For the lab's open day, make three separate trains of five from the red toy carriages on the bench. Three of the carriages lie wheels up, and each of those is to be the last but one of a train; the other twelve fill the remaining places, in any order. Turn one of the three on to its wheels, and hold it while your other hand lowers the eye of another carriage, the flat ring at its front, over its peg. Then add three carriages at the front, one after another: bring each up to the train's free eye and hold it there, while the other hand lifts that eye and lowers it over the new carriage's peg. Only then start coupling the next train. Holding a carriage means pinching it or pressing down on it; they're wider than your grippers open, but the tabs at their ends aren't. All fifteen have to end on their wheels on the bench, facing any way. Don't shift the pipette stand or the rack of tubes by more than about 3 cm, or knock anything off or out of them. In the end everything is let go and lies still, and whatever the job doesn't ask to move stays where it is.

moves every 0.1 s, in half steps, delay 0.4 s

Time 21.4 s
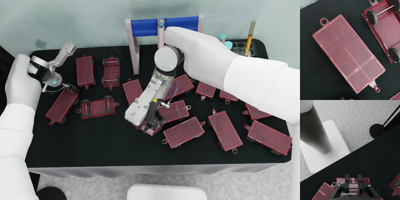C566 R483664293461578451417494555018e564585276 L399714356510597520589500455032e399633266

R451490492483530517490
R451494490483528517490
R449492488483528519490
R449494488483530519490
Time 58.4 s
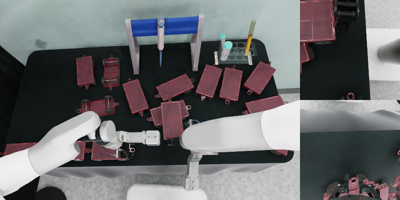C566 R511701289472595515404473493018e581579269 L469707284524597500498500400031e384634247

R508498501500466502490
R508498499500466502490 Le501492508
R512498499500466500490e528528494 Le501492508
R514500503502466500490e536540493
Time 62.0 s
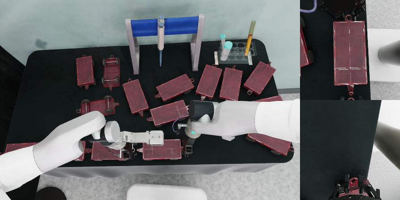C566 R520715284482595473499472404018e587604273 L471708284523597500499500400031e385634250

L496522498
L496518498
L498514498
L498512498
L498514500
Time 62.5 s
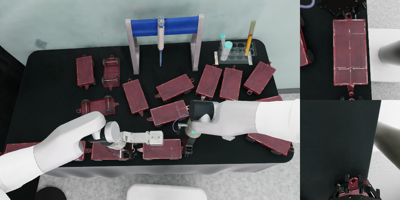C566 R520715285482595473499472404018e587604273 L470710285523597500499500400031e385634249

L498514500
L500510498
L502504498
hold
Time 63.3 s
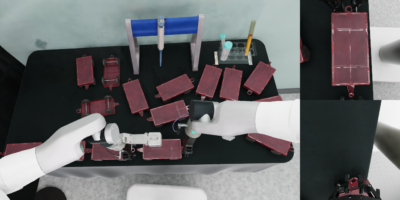C566 R520715285482595473499472404018e587604273 L469714285523597500499500400031e385635248

L500500500500500500481
L498500500500500500483
L498500500500500500483
L500500500500500500483
L500490500500500494490
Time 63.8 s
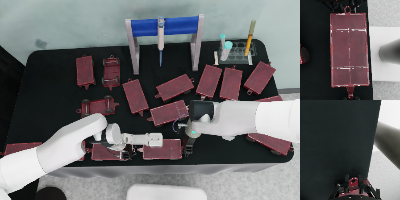C566 R520715285482595473499472404018e587604273 L469714284523597500498500400018e386635249

L500478500499500488490
L500474500499500488490
L502474500501500490490
L512484499
L518494499
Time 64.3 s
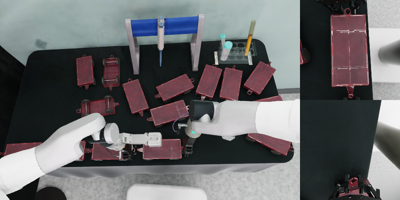C566 R520715285482595473499472404018e587604273 L470713284526597499498500400018e385635248

L522498498
L514498499
L512500501
L514502501
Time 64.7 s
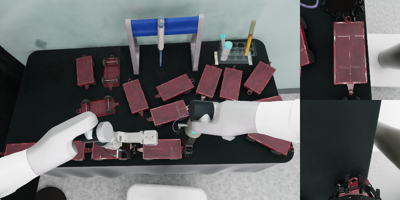C566 R520715285482595473499472404018e587604273 L470709284531595500499500400018e383633246

L516502501
L508504501
L504506502
L502504500
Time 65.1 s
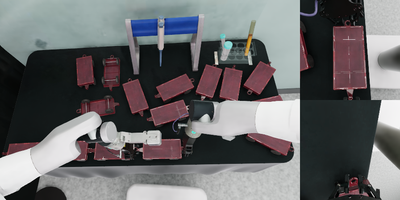C566 R520715285482595473499472404018e587604273 L473709284531595500499500400018e384634247

hold
hold
hold
L502506500
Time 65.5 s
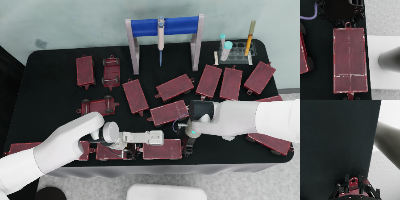C566 R520715285482595473499472404018e587604273 L474710284531595500499500400018e385635248

L502512500
L500514500
L500514500
L500514498
L500516498
L500512498
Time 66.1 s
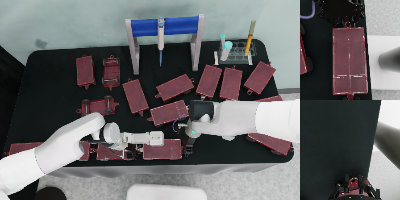C566 R520715285482595473499472404018e587604273 L475711284531595500498501400018e385636248

L500506498
hold
hold
hold
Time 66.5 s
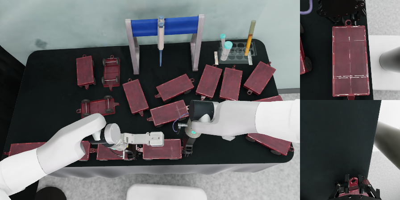C566 R520715285482595473499472404018e587604273 L475714285531595500499501400018e386637248

hold
hold
R500500500500498500514 L500500498500500500514
R500500500500498500514 L500500498500500500514
R500500500500500500512 L500500500500500500513
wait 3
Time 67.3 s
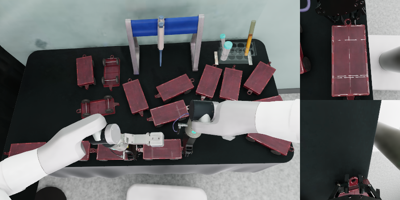C566 R521715285483595473499472404023e587604273 L475714284531595500498500400023e386637248

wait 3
R504478500
R508456499
R511448509500510498500
R509450515502520494500
R508472521501528490500
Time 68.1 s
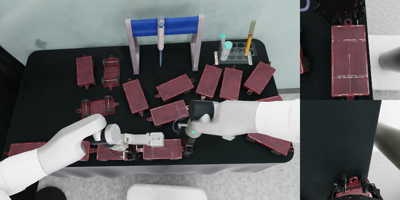C566 R521714285483595473499472404031e587603272 L475714284531595500498500400031e386637248

R504490522501534490500
R504500522499536488500
R504500520497536488500
R502500524495536490500e489500507
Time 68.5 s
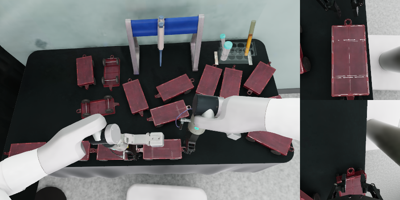C566 R523706286484595474488472405031e590599271 L475714284531595500498500400031e386637248

R502500522495536490500e483490509
R508500527497534486500
R508500523495534486500
R504502524493534491500
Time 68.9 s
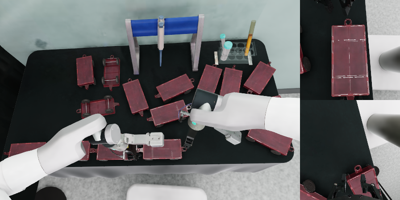C566 R523705290486596477462473412031e591601271 L475714284531595500498500400031e386637248

R504502524493534491500e465470513
R506500524493536491500e457460513
R514498531495534486500
R512500529493534489500
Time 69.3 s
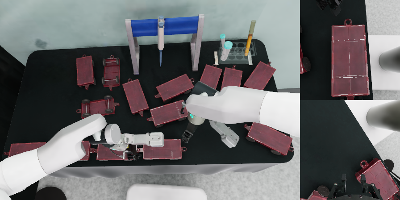C566 R525705295488596477438474426031e588600272 L475714284531595500498500400031e386637248

R508502525491534491500
R508502525491534491500
R508502527491534491500
R508500527489536493500e490512505
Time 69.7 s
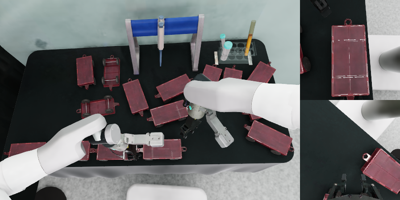C566 R525705299488596473420475446031e581596274 L475714284531595500498500400031e386637248

R510500527490536495500e498520504
R506502522488536497500 Le498490506
R508504521488534495500 Le498490506
R510504523490534495500e498522504 L500478500
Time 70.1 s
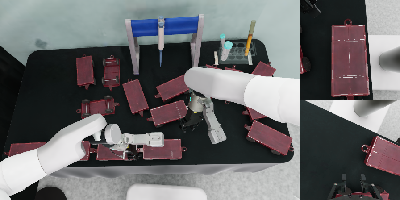C566 R526705303486594469407477471031e575595276 L475714284531595500498500400031e386637248

R510504523490534497500e512530501 L506458500
R504502522488534501500 L534456501
R504504522488532501500 L558466501
R507506515494522498500e514526499 L554478498
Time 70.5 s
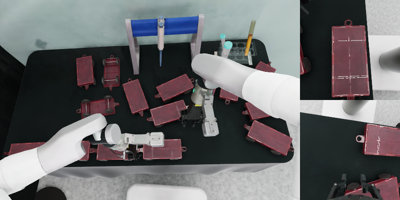C566 R526704307480592466402478497031e573597277 L475714284531595500498500400031e386636249

R507506513494522498500e524532496 L556488498500502500500
R497500516490530505500 L566498499
R501500514492522503500 L558500497500502502500
R507502515492524503500 L550500500
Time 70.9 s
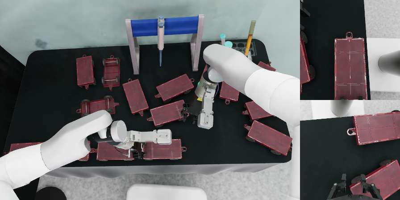C566 R527704312473589464404479521031e574601277 L482706284531595500499500400031e390637253

R506504520490532503500e527538492 L556500502500500504500
R510506523488536503500e531542490 L562500499
R500500522487538509500 L553502508502500506500e556442570
R504502522489538507500 L541502507502500506500
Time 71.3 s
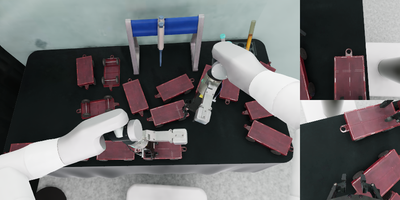C566 R527704314465586464410480538031e577606277 L493705284530595500499500400031e398640260

R508504521491538507500 L533500505504502506500
R506502522491536509500 L528502502
R506500524491536509500 L524502502
R506502524491536509500 L522504502500500504500
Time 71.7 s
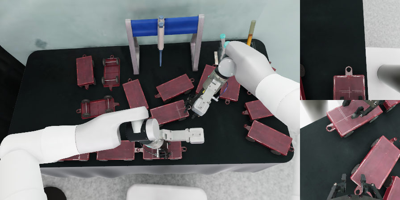C566 R528704319454582467423482561031e581612275 L504705284529596499500499400031e408634271

R506502522491538511500 L524504500e538476525
R506502522493538511500 L524502502500500506500e538476523
R506502520493536511500 L522502504
R505510514495528510500 L516504503
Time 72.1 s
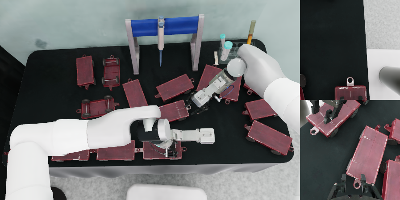C566 R528704323442577475442483580031e585614274 L511705284528596500499500400031e415632276

R505520510497524508500 L512506501
R502516504496514504500 L504506502e517468515
R500506500 L504506502500500504500e522460518
L503506510502500506500
